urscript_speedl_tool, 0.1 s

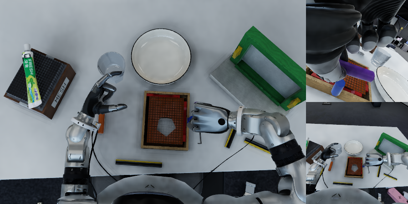R 121 848 172, -16 97 20, 99 15 6, 15, tips 8 -78 134, 6 -106 134, 13 -74 87, 27 -78 83, 40 -81 75. L -79 795 236, 97 -21 10, -13 -16 98, 71, tips -12 52 136, -13 141 131, 5 79 82, 19 82 79, 34 82 75. Camera 947, 0 97 25, 100 0 0

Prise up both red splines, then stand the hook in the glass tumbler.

speedl(in_tool([0.029, -0.160, -0.058, 0.78, -0.10, -0.76]), a=5) # right
rq_move(255) # right
set_thumb([0.000, 0.000, 0.000]) # right
set_index([0.000, 0.000, 0.000]) # right
set_middle([0.000, 0.000, 0.000]) # right
set_ring([0.000, 0.000, 0.000]) # right
set_little([0.000, 0.000, 0.000]) # right
speedl(in_tool([-0.026, -0.006, 0.117, 1.07, 0.27, 0.21]), a=5) # left
rq_move(68) # left
set_thumb([0.006, 0.016, 0.001]) # left
set_index([0.006, -0.018, 0.006]) # left
set_middle([0.000, 0.000, 0.000]) # left
set_ring([0.000, 0.000, 0.000]) # left
set_little([0.000, 0.000, 0.000]) # left
